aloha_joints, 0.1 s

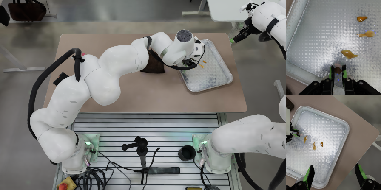R joints 20 -20 -33 -131 13 127 -60, 514 -486 233, 32 29 -90, 67 -74 0, 87. L joints -50 44 -5 -77 8 139 -10, 481 -257 33, 22 -24 -94, -73 -69 1, 19. Camera -164 10 971, 42 1 -91, 0 -100 -1
[-0.868, 0.762, -0.089, -1.341, 0.143, 2.426, -0.174, 0.22, 0.340, -0.358, -0.572, -2.289, 0.225, 2.225, -1.041, 1.00]

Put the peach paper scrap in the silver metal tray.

[-0.875, 0.785, -0.085, -1.309, 0.148, 2.422, -0.182, 0.00, 0.340, -0.358, -0.572, -2.289, 0.225, 2.225, -1.041, 1.00]
